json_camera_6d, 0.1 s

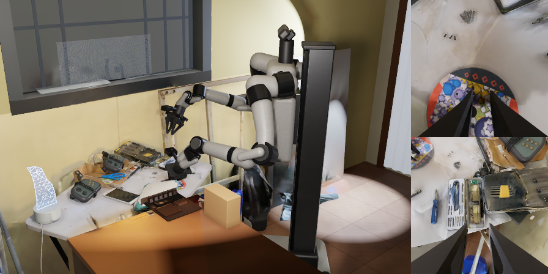R -170 -24 2170, -36 92 -15, -79 -22 58, 29. L -142 186 1943, -34 60 72, 85 -14 51, 23. Camera 856, 0 -94 -34
{"right": {"position": [-0.170, -0.024, 2.170], "rotation": [-0.501, -0.322, -0.803, -0.787, -0.216, 0.578], "gripper": 0.029}, "left": {"position": [-0.142, 0.186, 1.943], "rotation": [-0.407, -0.788, 0.461, 0.847, -0.138, 0.513], "gripper": 0.023}}

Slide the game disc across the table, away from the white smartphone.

{"right": {"position": [-0.170, -0.024, 2.170], "rotation": [-0.501, -0.323, -0.803, -0.787, -0.216, 0.578], "gripper": 0.030}, "left": {"position": [-0.096, 0.202, 1.946], "rotation": [-0.433, -0.762, 0.481, 0.850, -0.168, 0.499], "gripper": 0.023}}
